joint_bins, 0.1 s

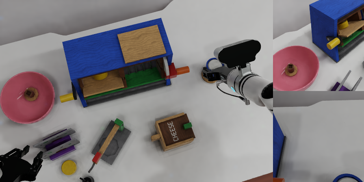R joints 55 78 -2 85 14 -37 -64, 436 -251 59, 56 0 -83, 1 -100 0, 50. L joints -11 -48 -36 -102 41 -11 74, 333 270 166, 50 -44 -74, -65 -76 2, 31. Camera 179 64 947, 28 -9 -96, -30 -95 0

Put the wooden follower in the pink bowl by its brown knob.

118 133 132 127 110 120 134 156 128 128 128 128 128 128 128 129
